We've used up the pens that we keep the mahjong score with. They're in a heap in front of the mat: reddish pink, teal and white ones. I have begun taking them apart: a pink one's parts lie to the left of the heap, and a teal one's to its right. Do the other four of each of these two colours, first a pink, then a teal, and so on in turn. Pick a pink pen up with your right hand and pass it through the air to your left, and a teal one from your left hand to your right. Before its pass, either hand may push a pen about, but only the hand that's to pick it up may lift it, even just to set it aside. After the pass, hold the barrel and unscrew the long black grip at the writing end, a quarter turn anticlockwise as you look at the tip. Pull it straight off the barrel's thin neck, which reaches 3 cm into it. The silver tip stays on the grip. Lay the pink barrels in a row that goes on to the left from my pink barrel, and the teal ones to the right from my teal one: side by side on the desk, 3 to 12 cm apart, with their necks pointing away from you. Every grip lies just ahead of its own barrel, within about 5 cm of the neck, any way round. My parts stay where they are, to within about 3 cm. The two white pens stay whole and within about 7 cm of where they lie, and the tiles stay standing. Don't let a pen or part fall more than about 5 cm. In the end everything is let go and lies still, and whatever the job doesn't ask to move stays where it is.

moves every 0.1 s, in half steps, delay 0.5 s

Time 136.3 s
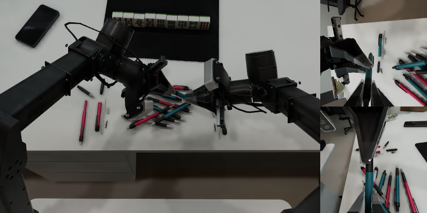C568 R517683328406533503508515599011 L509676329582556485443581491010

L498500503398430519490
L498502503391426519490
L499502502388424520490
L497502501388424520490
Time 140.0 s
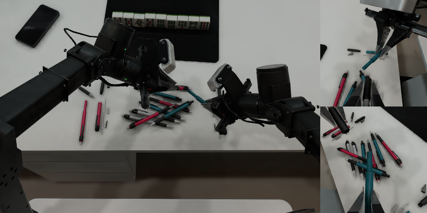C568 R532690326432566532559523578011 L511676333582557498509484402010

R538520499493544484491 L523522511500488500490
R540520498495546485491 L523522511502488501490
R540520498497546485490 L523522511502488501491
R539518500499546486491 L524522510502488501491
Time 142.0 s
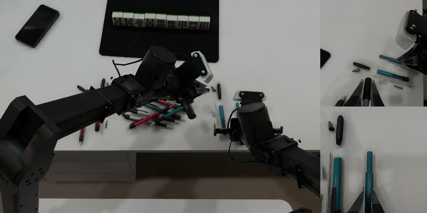C568 R556711322498582557600501501012 L531688337579556524534492406010

R530458441469502498500 L522514513504488498491
R530460441467502497500 L522514513504488498491
R528462440468500495500 L539520521505482496490
R528462440470498496500 L556526526506476497491
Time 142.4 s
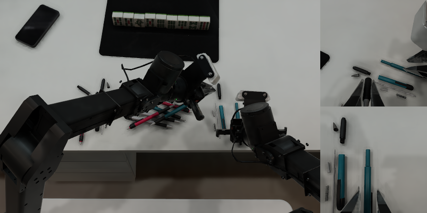C568 R558703318499584555600501501023 L535690338578556528538493408010

R529460443470498496500 L567532528508472495491
R522474459479498497500 L545522522506480497491
R510492478488500497500 L536522526505482496491
R505502491 L534522529505484496491
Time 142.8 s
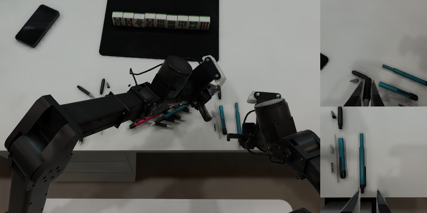C568 R562694308499592539600501499023 L540693340577555534543495410010

L533528526505484496491
L529526517504488498491
L524518519504488498491
L519512518502490497491
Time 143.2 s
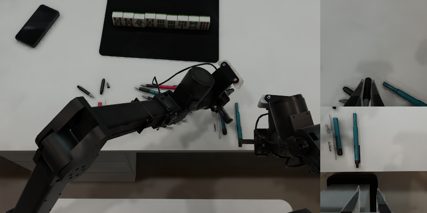C568 R565689300500596527600501499023 L550698343573552543552498415010

L511508513502492497491
L502512508501494498491
L500514507
L501516505
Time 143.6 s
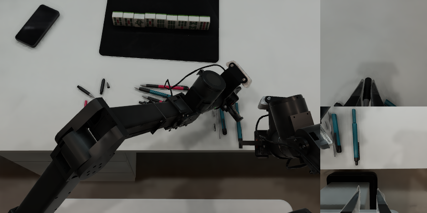C568 R566689300500596526600501499023 L557703346571551549558499418010

L499516506
L499514506
L499514506
L500512504501496498514
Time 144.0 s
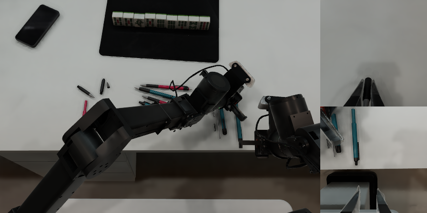C568 R566689300500597526600500499023 L558705347570551550559499419010

L497510505501496498512
L497506505501496498509
L497506505
L497506505
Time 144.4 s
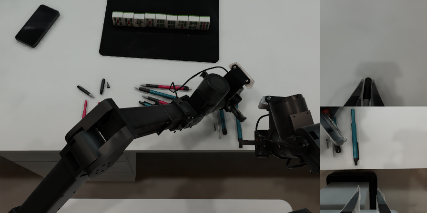C568 R566689300500596526600500499023 L558707347570550550559499419010

L497506505
L498506503
L499504502
hold
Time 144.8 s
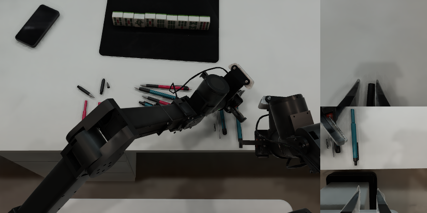C568 R566689300500596526600500499023 L558707347570550551559499419020

hold
hold
hold
hold
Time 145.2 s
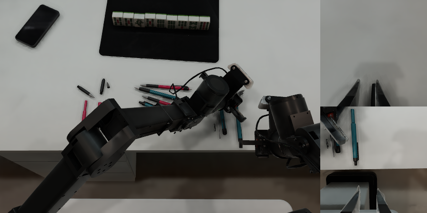C568 R566689300500596526600500499023 L558708347570550552560499420020

hold
hold
hold
L486474492498500499500
L473448487497502498500
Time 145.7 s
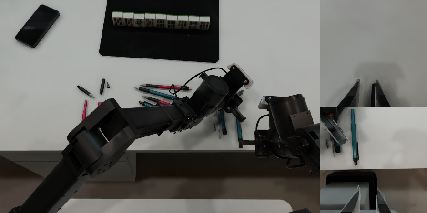C568 R566689300500596526600500499023 L558708347570550552560499420020

L469424486496502495500
L458422492490502489500
L444444488481504489500
L436458486477506489500
R478500510498510503500 L435456488475504488500
R454500519496520507500 L436452486476504486500
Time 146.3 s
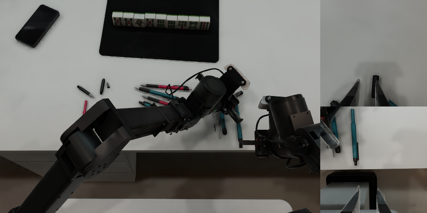C568 R566689300500596526600500499023 L554702345570550551560498420020

R442500524495528509500 L441454482475506488500
R443498527495532509500 L437460481475506488500
R444498528495532509500 L432464481474506489500
R445500526496532507500 L433466479474506489500
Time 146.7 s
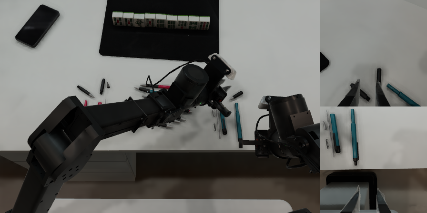C568 R565689301501597525600500498023 L542693344573551545559484421020

R444500525494532506500 L432470478474508489506
R444500525494532506500 L429474479473508491506
R445500523494532506500 L427476478473506491500
R446500521492532505500 L428478476473506491500
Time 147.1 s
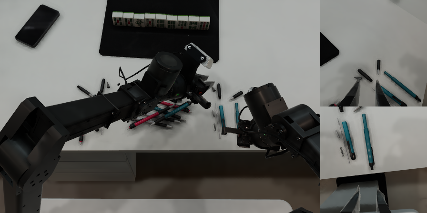C568 R554689305500598521598504483023 L530685342578551536556468424020

R444500520492532505500 L429478475473508491500
R445500519492532505500 L429480475472508493500
R446500517491532507495 L427480474474508494500
R443500518491532507495 L426480473474508494500
